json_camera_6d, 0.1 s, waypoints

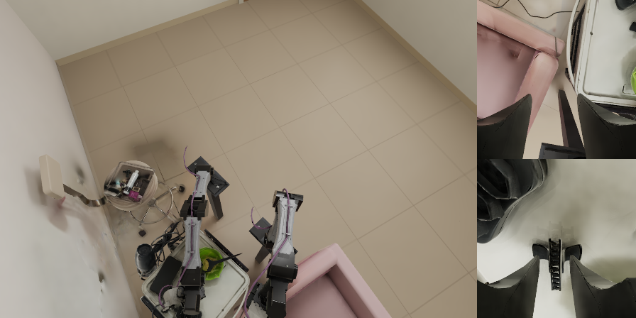R -180 581 1180, -25 65 72, -44 -74 51, 32. L 71 517 970, -38 80 46, -83 -52 21, 48. Camera 1342, 0 -42 -91
{"right": {"position": [-0.180, 0.581, 1.180], "rotation": [-0.862, 0.186, -0.471, -0.440, -0.737, 0.513], "gripper": 0.032}, "left": {"position": [0.071, 0.517, 0.970], "rotation": [-0.409, 0.304, -0.860, -0.830, -0.516, 0.213], "gripper": 0.048}}

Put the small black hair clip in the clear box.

{"right": {"position": [-0.180, 0.579, 1.176], "rotation": [-0.863, 0.181, -0.472, -0.439, -0.731, 0.522], "gripper": 0.000}, "left": {"position": [0.071, 0.517, 0.970], "rotation": [-0.406, 0.307, -0.860, -0.831, -0.515, 0.209], "gripper": 0.048}}
